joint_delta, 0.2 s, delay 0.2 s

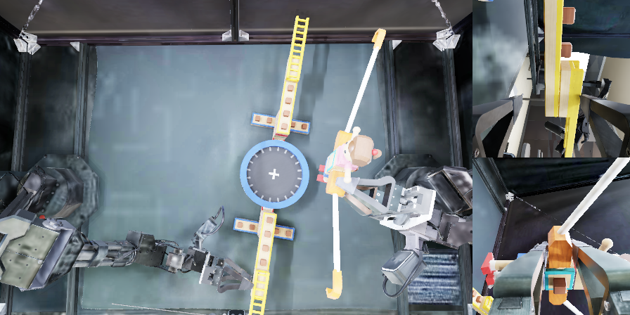R joints 33 -50 52 -91 52 11, 10 -167 358, 31 95 -4, 15 -1 99, 21. L joints -26 29 38 -14 -66 -86, -202 -28 104, -25 -97 -3, 1 -3 100, 61. Camera 0 -7 853, 11 1 -99, 0 -100 -1

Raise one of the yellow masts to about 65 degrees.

R512513561409493539479 L504494498501494510501
